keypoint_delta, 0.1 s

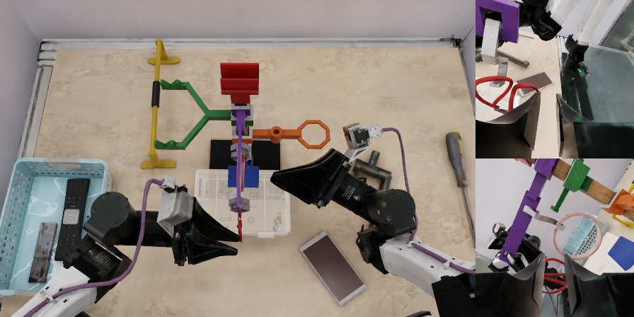R 65 727 283, -86 -24 45, 2 87 50, 26. L -25 734 167, 100 1 -4, -4 -25 -97, 19. Camera 983, -2 92 40, 100 2 0

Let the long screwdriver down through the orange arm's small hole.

R500500500500496498500504502 L470501499498502488501505496
